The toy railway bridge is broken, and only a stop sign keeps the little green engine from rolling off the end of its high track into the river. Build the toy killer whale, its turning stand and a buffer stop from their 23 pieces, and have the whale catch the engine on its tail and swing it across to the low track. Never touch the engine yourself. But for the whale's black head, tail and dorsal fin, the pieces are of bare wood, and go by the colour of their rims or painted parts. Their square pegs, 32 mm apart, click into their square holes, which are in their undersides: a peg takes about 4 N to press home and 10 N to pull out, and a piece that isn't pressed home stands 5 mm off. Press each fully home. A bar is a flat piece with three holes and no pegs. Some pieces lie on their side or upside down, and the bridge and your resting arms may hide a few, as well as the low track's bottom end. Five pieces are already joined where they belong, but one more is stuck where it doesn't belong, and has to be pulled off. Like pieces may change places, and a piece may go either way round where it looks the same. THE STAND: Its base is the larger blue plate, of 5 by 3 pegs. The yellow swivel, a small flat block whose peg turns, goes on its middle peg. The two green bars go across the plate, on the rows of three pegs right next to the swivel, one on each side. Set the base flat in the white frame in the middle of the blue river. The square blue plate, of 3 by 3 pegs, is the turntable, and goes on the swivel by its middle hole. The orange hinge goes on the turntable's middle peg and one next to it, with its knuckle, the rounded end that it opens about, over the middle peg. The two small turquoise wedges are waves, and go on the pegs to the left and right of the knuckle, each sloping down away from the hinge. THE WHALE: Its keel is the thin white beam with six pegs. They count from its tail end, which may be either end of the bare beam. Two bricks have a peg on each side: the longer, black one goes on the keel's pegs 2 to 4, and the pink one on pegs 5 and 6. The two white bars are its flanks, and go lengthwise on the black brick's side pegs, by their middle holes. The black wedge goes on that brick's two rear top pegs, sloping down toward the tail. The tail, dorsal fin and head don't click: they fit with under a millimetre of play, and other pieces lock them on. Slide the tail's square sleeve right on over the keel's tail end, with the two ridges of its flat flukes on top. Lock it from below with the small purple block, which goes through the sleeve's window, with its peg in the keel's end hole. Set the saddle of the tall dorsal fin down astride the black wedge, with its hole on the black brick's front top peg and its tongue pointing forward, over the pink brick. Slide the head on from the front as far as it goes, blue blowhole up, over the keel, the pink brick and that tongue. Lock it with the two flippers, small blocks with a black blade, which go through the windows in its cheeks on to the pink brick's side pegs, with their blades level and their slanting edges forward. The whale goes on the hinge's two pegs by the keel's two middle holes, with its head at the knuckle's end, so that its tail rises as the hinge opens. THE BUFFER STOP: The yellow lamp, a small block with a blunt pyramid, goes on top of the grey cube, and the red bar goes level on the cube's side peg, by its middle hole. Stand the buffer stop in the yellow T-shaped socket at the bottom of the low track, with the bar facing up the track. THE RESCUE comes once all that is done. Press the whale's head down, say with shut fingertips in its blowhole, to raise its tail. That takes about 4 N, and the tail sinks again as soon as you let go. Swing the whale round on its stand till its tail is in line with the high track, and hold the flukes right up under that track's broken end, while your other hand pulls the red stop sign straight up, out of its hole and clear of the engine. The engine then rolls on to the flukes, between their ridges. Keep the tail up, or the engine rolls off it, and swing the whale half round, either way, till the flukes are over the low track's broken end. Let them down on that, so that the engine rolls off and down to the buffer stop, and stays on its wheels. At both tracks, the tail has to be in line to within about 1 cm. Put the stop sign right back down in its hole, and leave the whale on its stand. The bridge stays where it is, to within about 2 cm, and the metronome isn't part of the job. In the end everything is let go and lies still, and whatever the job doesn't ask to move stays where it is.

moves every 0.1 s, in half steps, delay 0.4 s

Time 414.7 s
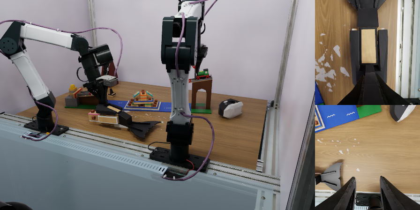C521 R533562501508596526593503463032 L442595509531594486461500408011

L497530500499500504490
L503532494507508513490
L501534496504506510490
L496530501499500501490
L496530501494498500490
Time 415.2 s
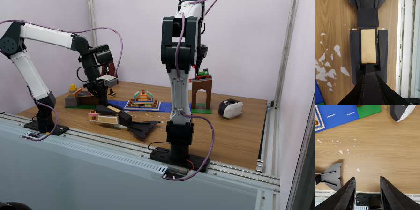C521 R533562501508596526593503463032 L442595509531594487461500408011

L499534499496500504490
L506528497497500506490
L511522497499502501490
L511522497
L511522500
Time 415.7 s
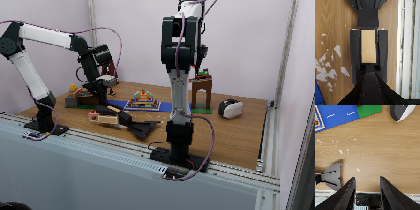C521 R533562501508596526593503463032 L442595509532594488461501408011

L511522500
L511522500
L511522497
L510522498
L510522498
L511522500
L510522498
L511522497
L511522497
L510522498
L511522500
L510522498
L510522498
L506528497499502504490
L503532497499502507490
L501534496502502513490
L501536496503502520490
L494538500497498511490
L489534503492494503490
L493536499499500507490
L498538493506508517490
L496538496503506514490
L490534502497500503490
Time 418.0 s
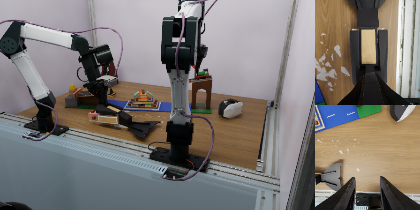C521 R533562501508596526593503463032 L442595509530595488461501408011

L490534502494498503490
L491540497496500507490
L503530497499502507490
L511522497500502503490
L511520500
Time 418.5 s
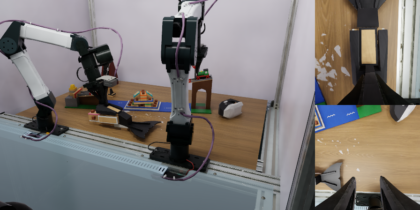C521 R533562501508596526593503463032 L442595509532594488461501408011

L511522500
L511522500
L511522500
L511522500
L511522500
L511522500
L511522500
L511522500
L511522500
L511522500
L511522500
L511522500
L510522501
L508522500
L504528499499502507490
L499534499499500510490
L497538497500500517490
L496540496503500523490
L490540499497498517490
L484540502492494506490
L487540499499500510490
L491542492506508520490
L489544494503506517490
L483540500497502509490
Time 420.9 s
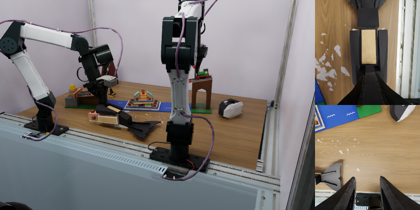C521 R533562501508596526593503463032 L442595509530595488461501408011

L483540500494498506490
L487544496494500511490
L499534496497502509490
L511522497499502501490
L511518497
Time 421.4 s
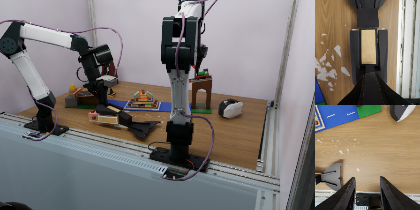C521 R533562501508596526593503463032 L442595509532594488461502408011

L510520498
L510522498
L510522498
L510522498
L510522498
L510522498
L510522498
L510522498
L510522498
L510522498
L510522498
L510522498
L506508500
L500492500500500500490
L503492500
L506494497
L508494497499502501490
L511494497
L510496498
L508498497
L507498498
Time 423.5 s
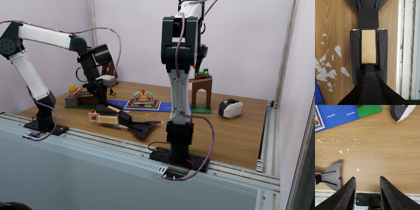C521 R533562501508596526593503463032 L442595509533594488462502408011

L507498498
L507498498
L506498497
L504498499
L504496499
L503496500
hold
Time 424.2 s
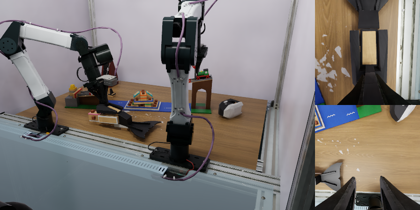C521 R533562501508596526593503463032 L442595509532594487461501408011

hold
hold
hold
L500504500500502503490
L500508500
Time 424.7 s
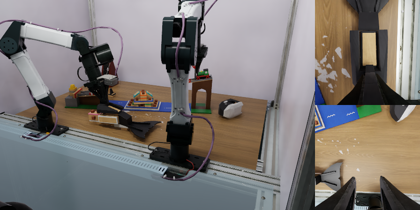C521 R533562501508596526593503463032 L443594509532594487461501408011

L500512500497502506490
L500516500499502507490
L500512500
L500506497
hold
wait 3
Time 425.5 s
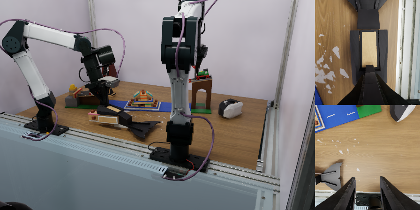C521 R533562501508596526593503463032 L443596509529595486461498408011

L496512501501500499490
L493520502501500496490
L492522500504500501490
L493522499506502508490
L489518500500498503490
L483518503493494496490
L486518500500500503490
L491516494509508511490
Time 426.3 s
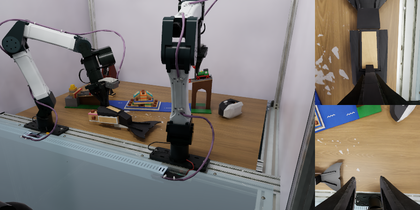C521 R533562501508596526593503463032 L443597509529595486461499408011

L489516497506504506490
L484516502499500499490
L480518503497496500490
L483518500497498503490
L493508499500500503490
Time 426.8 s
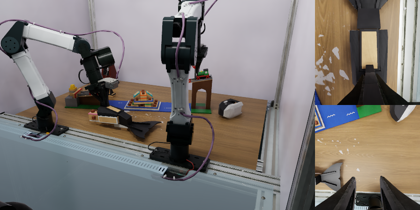C521 R533562501508596526593503463032 L443598508530595487460500408011

L500502500499500499490
hold
hold
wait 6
L499504499
L499504499
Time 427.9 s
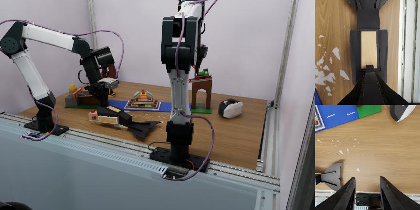C521 R533562501508596526593503463032 L443598509531594487460500408011

L499504499
hold
hold
L499502499501500501523
L499502499501500501523
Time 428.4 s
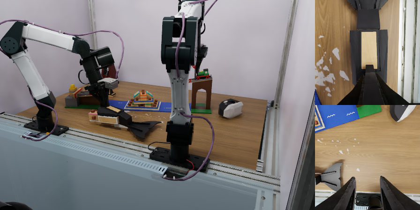C521 R533562501508596526593503463032 L443598509531594486460500408011

L499502499501500501520
hold
hold
hold
R514508517504502499540 L492484506
R529516534506504497540 L485468507
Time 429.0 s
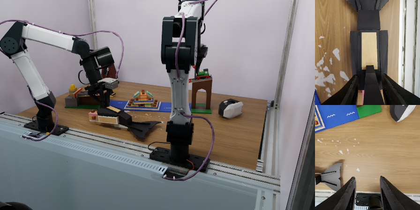C521 R533562501508596526593503463032 L443598509532594486460500408032

R553532560511510494540 L478444512
R575544581514514494519 L475420512
R604558596515522493513 L472406517
R627560607518526493500 L463408515
R646560603518532493500 L455416518
R655560596518536493500 L451422519497502506500
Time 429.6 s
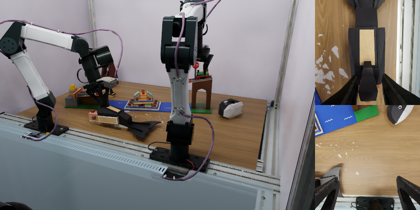C521 R537564504509596528591503459081 L442595509531594487460500408032

R659560583516538496500 L454430519497502506500
R661554579513542498500 L456438516497504506500
R644548585506542500500 L466458506497506506500
R626548589501540501500 L475476500497506506500
R572552587496526501500 L483490495497506506500
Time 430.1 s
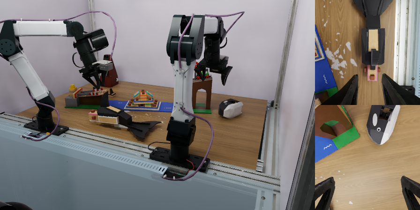C521 R561579518516595527581503441088 L438579514534593489463503407032

R529558576489514500500 L489492494496504504500
R508554549489508500500 L491492497
R499548535491504497500 L494490497
R503528517496504496500 L496492499
R511512508498504493500 L499494499
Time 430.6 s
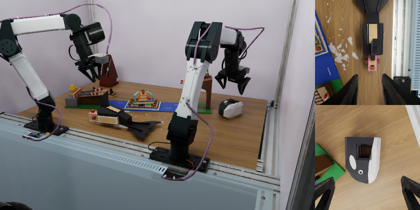C521 R584593532518596522566505425088 L434574515533594488461502408032

R513504507500504494500
R511504506500504494500
R509504506500504494500
R509506506500504494500
R507506504
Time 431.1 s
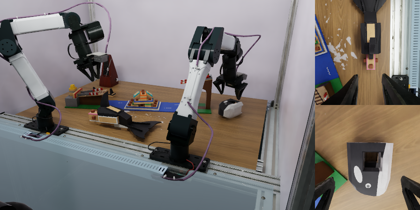C521 R583600537516597517565502424088 L433572515532594487460501408032

R504506504
R500506503
R497506500
R497504500
hold
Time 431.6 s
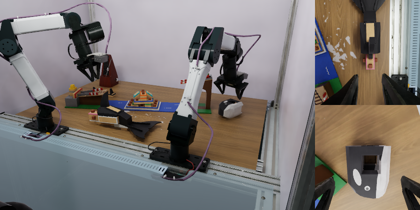C521 R585599537519597518564501423088 L433573515531594486460500408032

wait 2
R501506499
R504510499
R507514498
R507514498
R507510498
R506506497
R506502497
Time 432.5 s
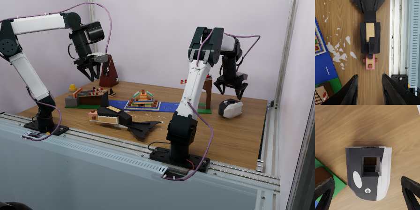C521 R585600538520597517564501423088 L433573515531594486460500408032

R506502497
R506502497
R503502497
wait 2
R504516501
R509532506
R511546508
R511550508
R510538510
R510526513
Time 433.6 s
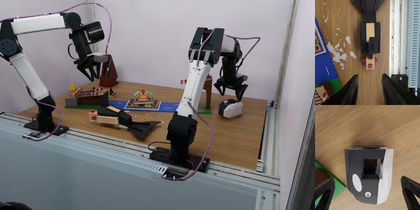C521 R585603538520597517564501423088 L433573515531594486460500408032

R510516513
R509516511
R507518507
R506514506
R504514504
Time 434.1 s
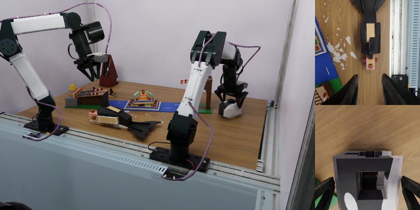C521 R587611539519597516564500423088 L433573515532594486460500408032

R504514504
R503514506
R503510503
R503506503
R501500501
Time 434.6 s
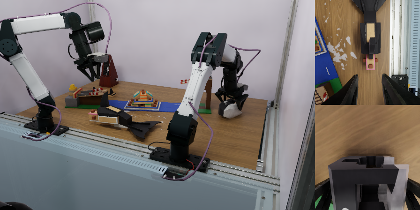C521 R588614540520597516564500423088 L433573515532594486460500408032

hold
hold
hold
R499498501501500501480
R499498501501500501480
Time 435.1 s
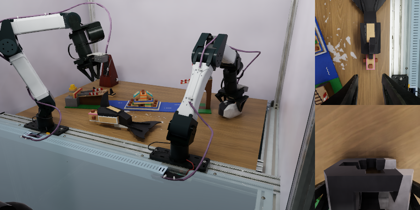C521 R588616540520597516564500423089 L433573515532594486460500408032

R499498501501500501487
R499500501501500501488
R499498501501500501488
R499498501500500500488
R499482501
R499464501
R493436499503500500490
R487410496
R467388488510504504490
R450370479518506507490
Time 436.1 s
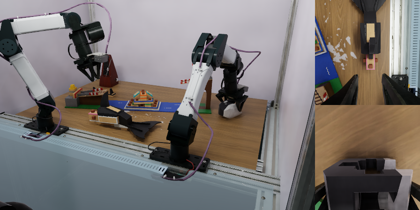C521 R588616540519597517564500423082 L433573515532594486460500408032

R428356471528510514490
R415356464534514517490
R406374459536516524490
R403394462537518528490
R405406463537518531490
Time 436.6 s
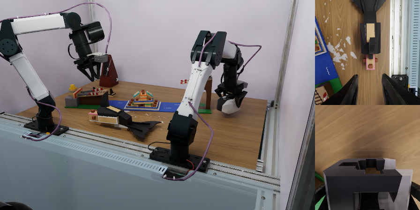C521 R585610539516597516564503423082 L433573515532594486460500408032

R403408467541518532490
R399398472547520535490 L517490508499496496540
R391390474556522538490 L533480515497492492540
R375380482564526543490 L557468525494478480535
R363376489571528547490 L575462529487468470510
